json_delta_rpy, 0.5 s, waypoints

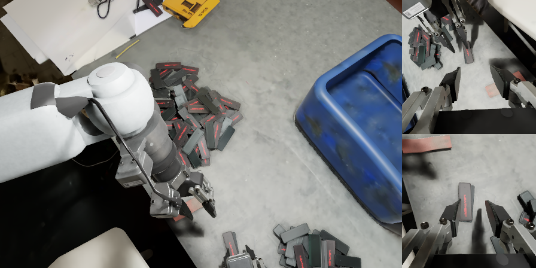R 661 -35 30, 36 47 -81, 88 -45 13, 39. L 646 63 104, 5 -57 -82, -74 54 -41, 43. Camera 592 -1 763, 23 27 -93, 76 -65 0

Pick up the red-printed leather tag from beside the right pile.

{"right": {"position": {"x": -9.6, "y": -1.6, "z": -6.3}, "rotation": {"roll": -0.2, "pitch": 0.6, "yaw": 2.3}, "grip": 0.37}, "left": {"position": {"x": 0.1, "y": 0.1, "z": 0.1}, "rotation": {"roll": -0.1, "pitch": 0.0, "yaw": 0.0}}}
